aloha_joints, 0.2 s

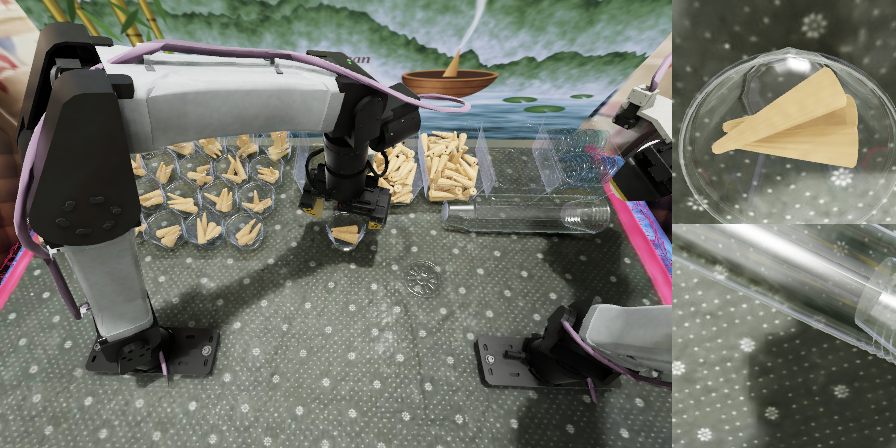R joints -31 73 70 -79 -12 -56, 210 -395 193, 23 11 -97, 44 -90 0, 19. L joints -55 113 92 -69 0 -42, 211 6 99, -1 0 -100, -22 -98 0, 85. Camera -81 4 552, 52 3 -85, 3 -100 -2
[-0.959, 1.970, 1.603, -1.211, 0.003, -0.740, 0.90, -0.539, 1.277, 1.221, -1.374, -0.217, -0.978, 0.20]

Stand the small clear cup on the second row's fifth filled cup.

[-0.957, 1.989, 1.536, -1.119, 0.004, -0.737, 0.89, -0.539, 1.277, 1.221, -1.374, -0.217, -0.978, 0.21]
